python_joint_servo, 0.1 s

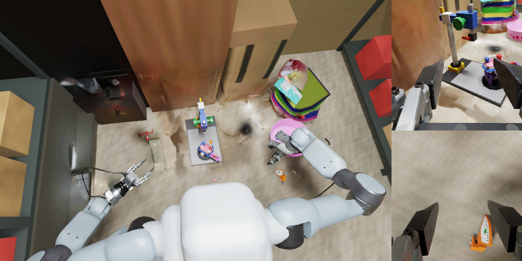R joints -37 20 -29 83 29 -41 -52, 302 -400 148, -13 26 -96, 68 -68 -28, 54. L joints -61 19 149 -100 -41 -46 21, 311 259 336, 63 -75 -18, -77 -62 -13, 53. Camera 51 38 1493, 34 -2 -94, -11 -99 -1
right.servo_j([-0.648, 0.346, -0.504, 1.454, 0.506, -0.723, -0.906])
right.gripper.move(0.054)
left.servo_j([-1.071, 0.328, 2.606, -1.743, -0.715, -0.807, 0.370])
left.gripper.move(0.053)

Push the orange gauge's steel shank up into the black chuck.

right.servo_j([-0.614, 0.329, -0.596, 1.384, 0.576, -0.725, -0.879])
left.servo_j([-1.315, 0.479, 2.784, -1.594, -0.796, -0.805, 0.553])
left.gripper.move(0.054)
